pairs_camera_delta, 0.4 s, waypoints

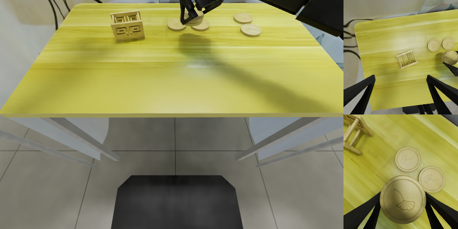R 67 -323 456, -32 10 94, 76 -57 32, 76. L -197 -436 292, 5 20 98, 99 11 -7, 99. Base. Camera 310, 0 -49 -87

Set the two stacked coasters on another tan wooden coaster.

R: position x=+0 y=+0 z=+0 rotation rx=+0.0 ry=-0.1 rz=-0.1 grip=-14 | L: position x=+0 y=+0 z=+0 | base forward=+19 left=+4 turn_left=+0.0
